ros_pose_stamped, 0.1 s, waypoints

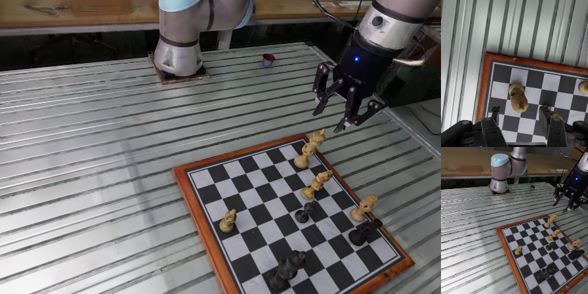R 478 146 169, -1 0 -100, 98 17 0, 52. Camera 722 -272 500, -55 39 -74, 42 89 16
pose: {position: {x: 0.4783, y: 0.1457, z: 0.1689}, orientation: {x: -0.643, y: -0.766, z: 0.001, w: 0.003}}
gripper: {position: 0.0521}

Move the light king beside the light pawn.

pose: {position: {x: 0.4786, y: 0.1457, z: 0.1539}, orientation: {x: -0.639, y: -0.769, z: 0.000, w: -0.001}}
gripper: {position: 0.0524}
